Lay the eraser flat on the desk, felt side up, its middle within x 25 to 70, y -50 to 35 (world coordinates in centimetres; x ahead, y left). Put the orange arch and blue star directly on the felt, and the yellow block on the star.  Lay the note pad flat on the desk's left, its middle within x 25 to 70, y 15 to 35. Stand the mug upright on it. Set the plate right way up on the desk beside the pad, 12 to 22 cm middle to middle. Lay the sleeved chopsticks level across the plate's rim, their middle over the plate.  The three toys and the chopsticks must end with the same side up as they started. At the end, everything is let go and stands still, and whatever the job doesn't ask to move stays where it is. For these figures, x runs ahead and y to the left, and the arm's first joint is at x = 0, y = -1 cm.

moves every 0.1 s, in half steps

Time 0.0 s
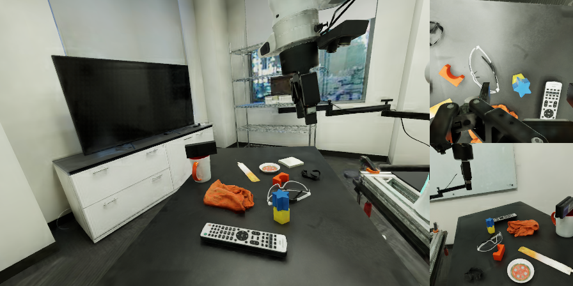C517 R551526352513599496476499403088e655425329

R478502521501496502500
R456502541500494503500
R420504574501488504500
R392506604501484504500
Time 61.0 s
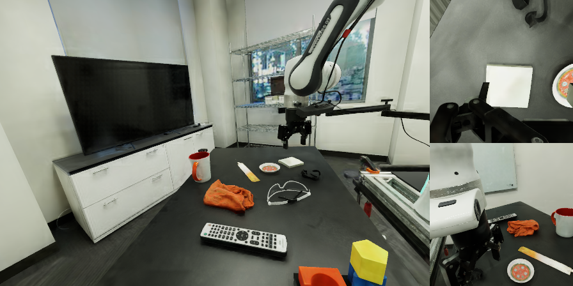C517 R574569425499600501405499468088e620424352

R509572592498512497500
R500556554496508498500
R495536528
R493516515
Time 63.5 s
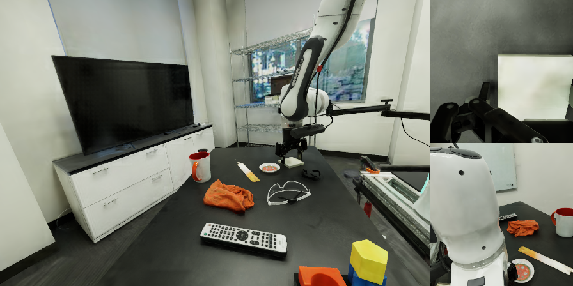C517 R575590434501600500404501471088e607434372

R492502499
R492502499
R493502497
R494502499
R496504498
R496504498
R496504498
R496502498
R494502499
R494502499
R496502498
R496502498
R496502498
R496502498
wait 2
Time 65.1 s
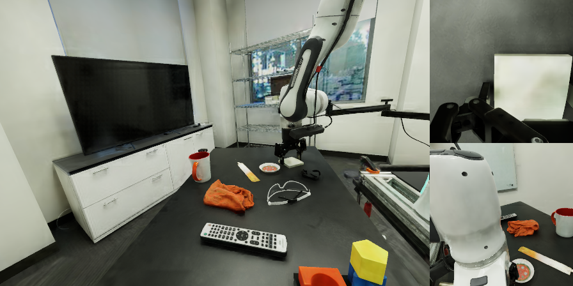C517 R574591434501600500404501471088e606434372

hold
hold
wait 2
R500498500500500500460
R500498500500500500460
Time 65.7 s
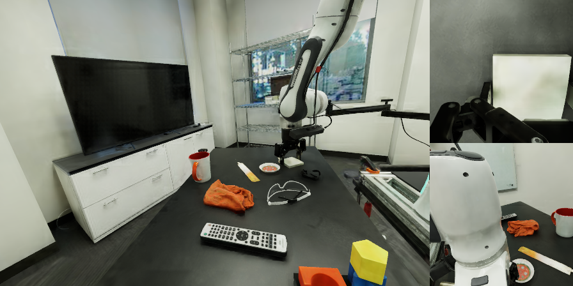C517 R574591434500600500404500471082e606435372

R500498500500500500460
R502500499500500500460
R502500499500500500460
R502500499500500500460
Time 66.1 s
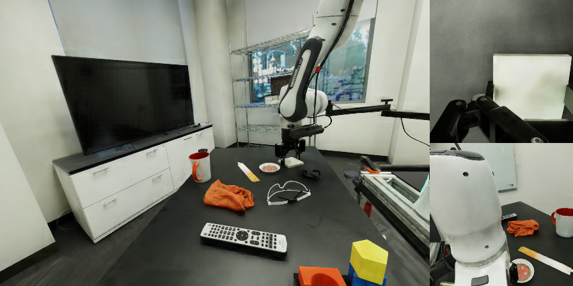C517 R574591434500600500404500471077e607434372

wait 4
R502472499
R502446499
R492410486
R486382470497496500490
R471380435499494498490
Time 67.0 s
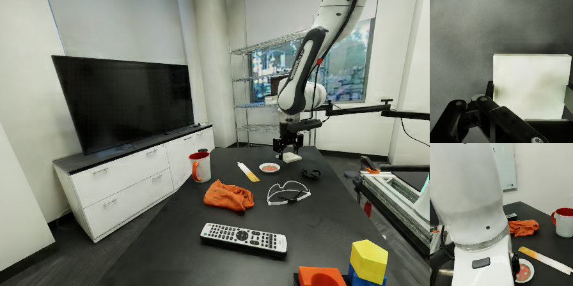C517 R571582434499600500405499469077e609431367

R459390404499490498490
R445424368500488497490
R433452341499486496490
R426474331499484496490
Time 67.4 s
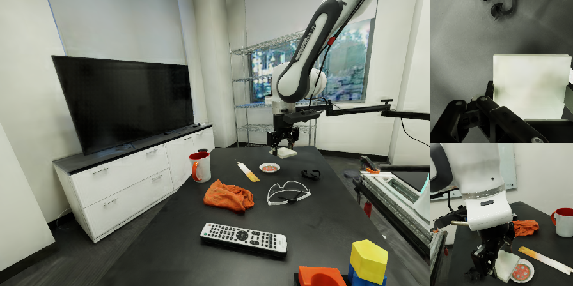C517 R559572417498600500408498462077e614425354

R425482330499484496490
R425486337502484496490
R426486344503484498490
R425486350505484497490
